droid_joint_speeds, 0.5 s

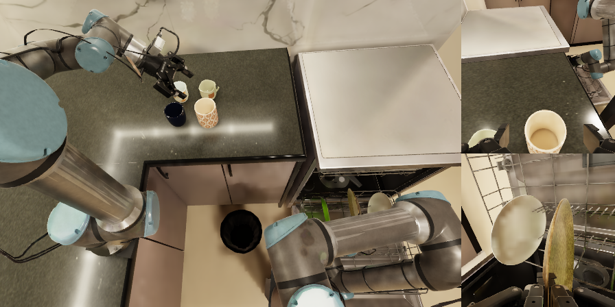R joints 21 13 109 -254 -69 -70, 428 -570 484, 63 -35 -69, -13 84 -53, 7. L joints -73 -93 -117 -76 48 -67, 502 205 1045, 11 -69 -72, -99 -16 0, 88. Camera 33 -155 1662, 40 21 -89, 33 -94 -7

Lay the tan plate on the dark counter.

[0.00, 0.00, 0.00, 0.00, 0.00, 0.00, 1.00, 0.00, 0.00, 0.00, 0.00, 0.00, 0.00, 0.00]
